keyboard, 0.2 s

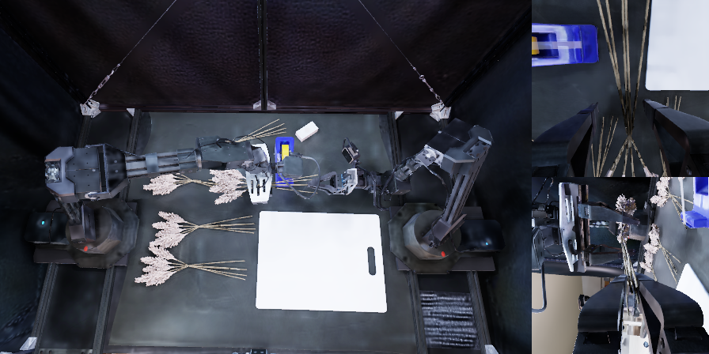R 120 848 292, -100 -4 -1, -4 99 12, 4. L -6 852 291, 24 97 2, 3 1 -100, 43. Camera 971, 0 94 34, 100 0 0

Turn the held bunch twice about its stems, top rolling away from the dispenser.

R> i9 x4 L> z12
